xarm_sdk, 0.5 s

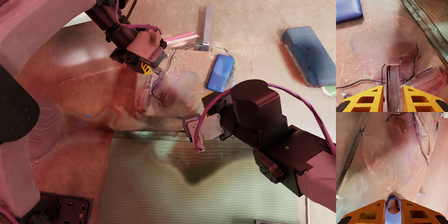R 302 -63 67, 51 50 -70, 61 35 70, 11. L 380 85 94, -27 -52 -81, -88 48 -2, 15. Camera 143 -7 552, 26 8 -96, 11 -99 -5
right.set_servo_cartesian([302.1, -63.0, 66.7, 134.7, -7.4, 127.4])
right.set_gripper_position(98)
left.set_servo_cartesian([380.2, 85.4, 93.9, -178.7, -35.9, -119.4])
left.set_gripper_position(135)

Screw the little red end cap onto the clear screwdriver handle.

right.set_servo_cartesian([312.5, -10.3, 98.4, 100.8, -0.8, 143.9])
right.set_gripper_position(0)
left.set_servo_cartesian([352.0, 52.8, 93.8, -181.2, -36.9, -121.8])
left.set_gripper_position(0)
